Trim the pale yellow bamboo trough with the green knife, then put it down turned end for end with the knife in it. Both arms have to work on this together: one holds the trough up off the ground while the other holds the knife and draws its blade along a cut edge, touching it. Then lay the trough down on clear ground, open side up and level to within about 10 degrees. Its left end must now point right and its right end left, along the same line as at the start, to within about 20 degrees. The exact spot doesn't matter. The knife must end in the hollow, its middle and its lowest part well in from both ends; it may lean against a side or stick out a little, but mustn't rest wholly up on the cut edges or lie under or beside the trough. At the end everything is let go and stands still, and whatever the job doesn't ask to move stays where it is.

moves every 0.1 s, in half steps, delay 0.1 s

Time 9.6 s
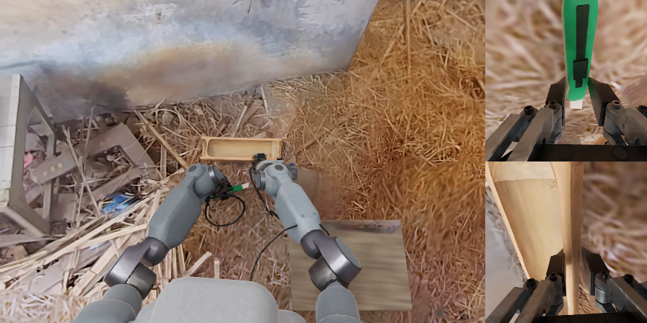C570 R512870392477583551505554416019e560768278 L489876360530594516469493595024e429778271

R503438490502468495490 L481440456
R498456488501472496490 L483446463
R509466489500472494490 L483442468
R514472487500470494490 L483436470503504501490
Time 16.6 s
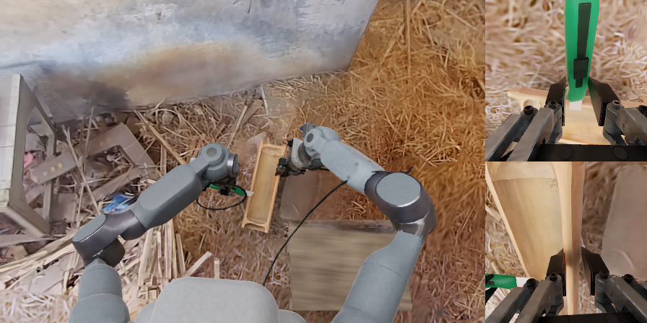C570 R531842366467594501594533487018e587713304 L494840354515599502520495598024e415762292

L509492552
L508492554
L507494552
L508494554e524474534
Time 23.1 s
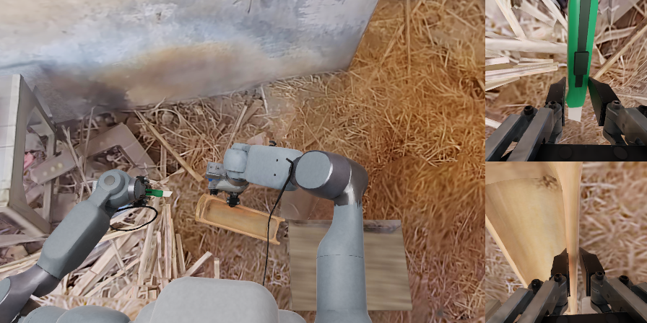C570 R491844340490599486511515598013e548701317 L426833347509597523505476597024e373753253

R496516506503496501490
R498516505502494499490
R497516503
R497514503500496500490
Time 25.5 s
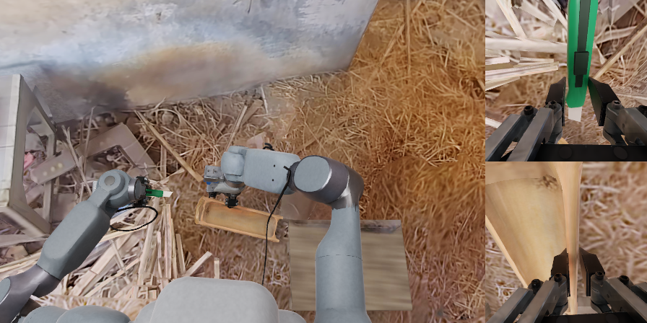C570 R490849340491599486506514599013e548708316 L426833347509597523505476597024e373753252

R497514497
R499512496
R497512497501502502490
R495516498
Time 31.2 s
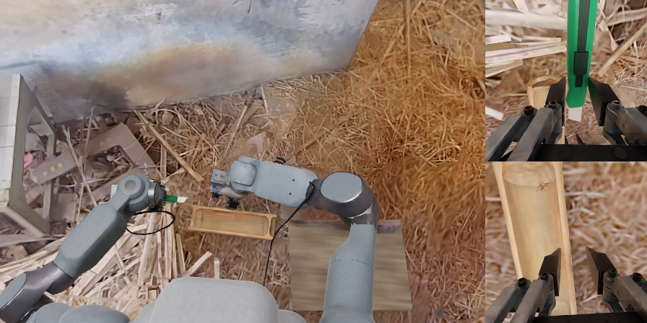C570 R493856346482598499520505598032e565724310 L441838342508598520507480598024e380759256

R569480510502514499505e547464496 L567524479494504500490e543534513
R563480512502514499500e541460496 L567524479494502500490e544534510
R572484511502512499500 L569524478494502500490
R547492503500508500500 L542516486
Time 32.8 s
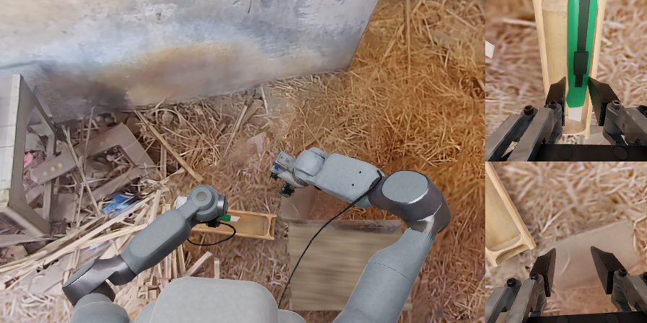C570 R540844357485598511552498586042e590703303 L484854332508599510512489599024e409776264

R516496499e492476507 L531522491
R506500498 L527522497
R501502496 L531520498
R501502496 L523518499
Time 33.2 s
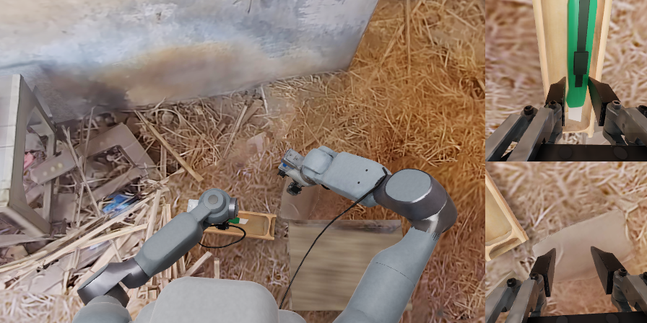C570 R542844357485598511553499585042e590700304 L489858330508599509512490599024e417778263

R501502496e483484512 L519514500e527510493
Re477480514 L515510499e526510491
L515510495
R503502497 L511510496
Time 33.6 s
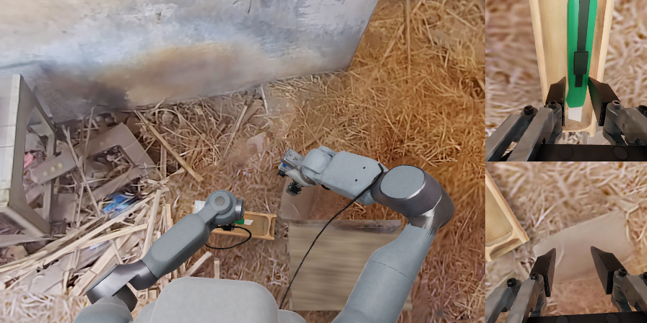C570 R542844357485598511553499585042e588698305 L493860330508599509512490599024e421780262

L515510499
L515508499
Re486488507 L508506497
Re486488507
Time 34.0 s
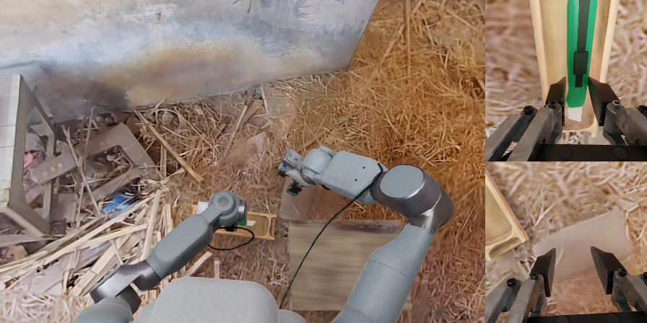C570 R541844356485598510553499585042e587698305 L495861330508599509512490599024e423780262

hold
hold
hold
hold
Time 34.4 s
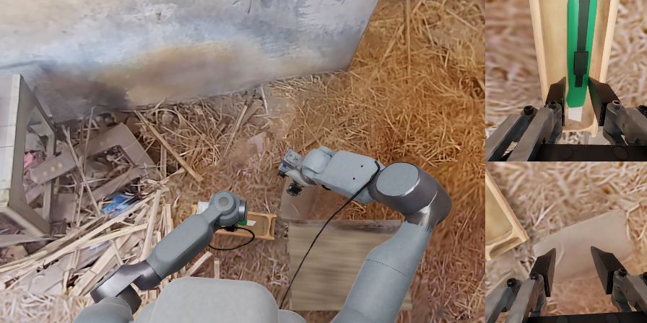C570 R542844356485598510553499585042e586697306 L495861330508599509512490599024e423780261

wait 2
L498522501
L498540501
L494544496
L495534498
L496528499
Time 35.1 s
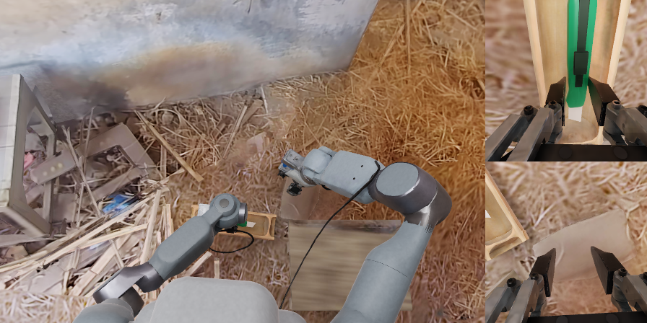C570 R542844356485598510553499585042e586697306 L494868330508599510512489599024e425781260

L497524499
L496520499
L498514501
L498514501
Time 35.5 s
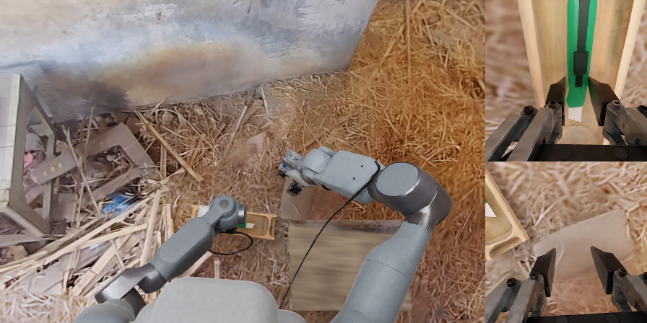C570 R542844356485598510553499585042e586697306 L494872330508599510512489599024e426781260

L500514500
L499516498
L499512498
L499506498
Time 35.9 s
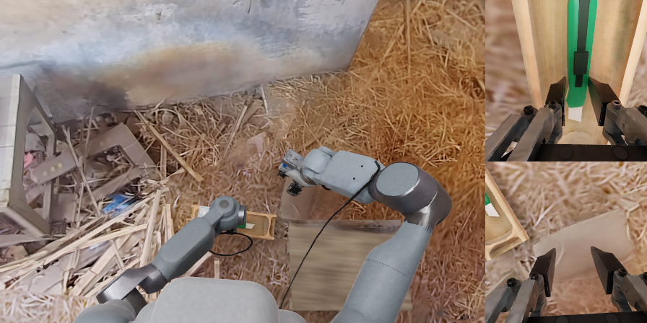C570 R542844356485598510553499585042e586697306 L494875330508599510512490599024e427781259

hold
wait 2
L500500500499500498514
L500500500499500498507
L498498501500500500510
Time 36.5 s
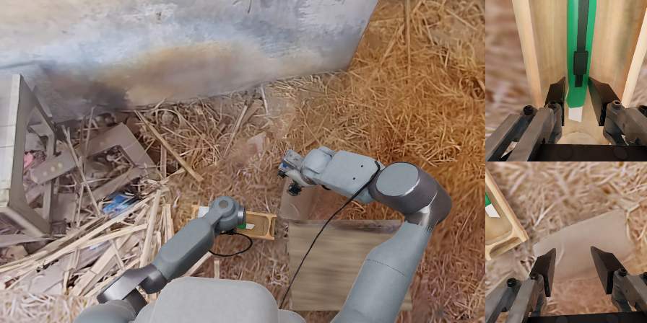C570 R542844356485598510553499585042e586697306 L494875330509599509512490599031e426782259

hold
L495466498
L492436494
L487420498
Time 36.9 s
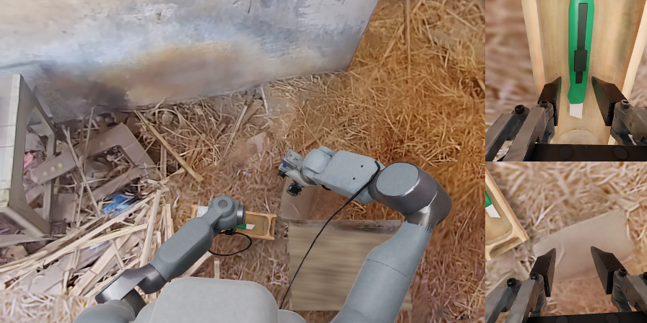C570 R542844356485598510553499585042e586697306 L493870329508599508511491599034e424781259

L482418498
L459420497502502493500e449492482
L446418497502502487500e438490468
L427420498499500485500
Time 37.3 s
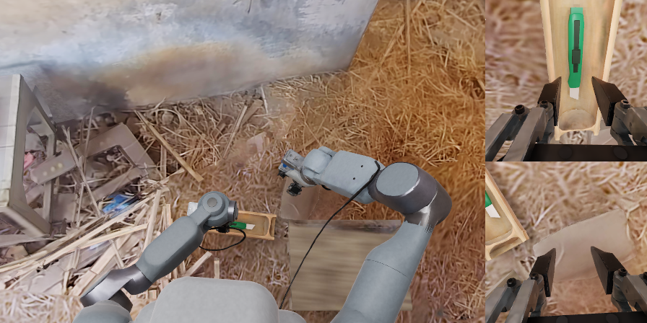C570 R542844356485598510553499585042e586697306 L485854328513599508512490599034e414779257

L428418499499502485500
L454450503502500493500
L484482501
L504498494
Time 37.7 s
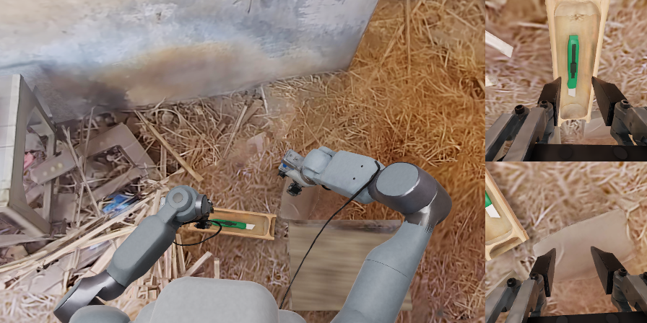C570 R542844356485598510553499585042e586697306 L476844328519598508512489599034e404776253

hold
hold
hold
hold
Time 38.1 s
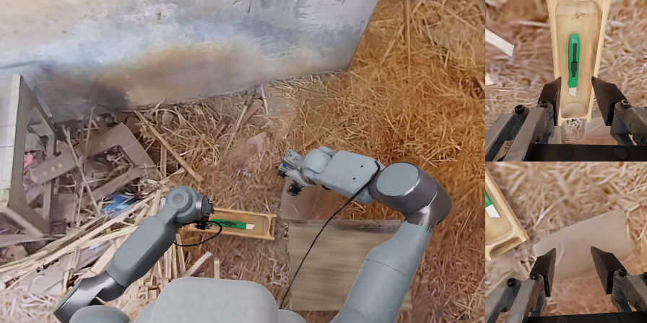C570 R542844356485598510553499585042e586697306 L476844328519598508512490599034e404776253

hold
hold
hold
hold
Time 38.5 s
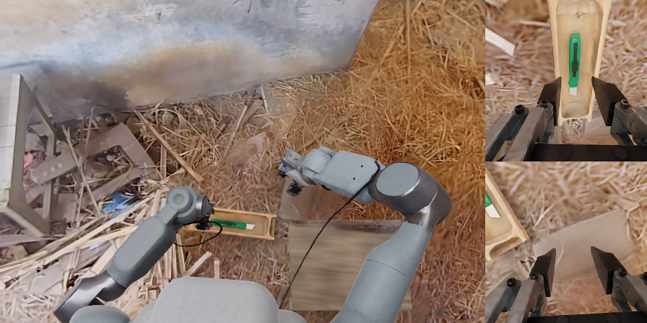C570 R542844356485598510553499585042e586697306 L476844328519598508512490599034e404776253

hold
hold
hold
hold
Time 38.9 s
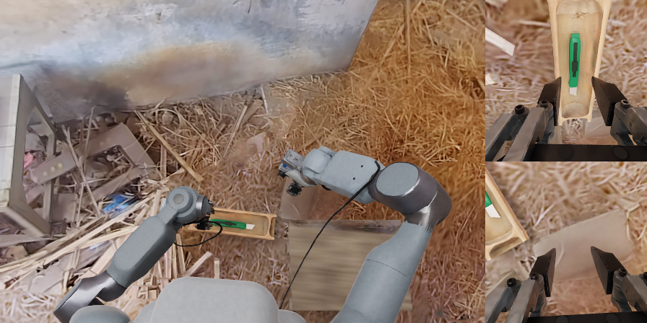C570 R542844356485598510553499585042e586697306 L476844328519598508512490599034e404776253

done
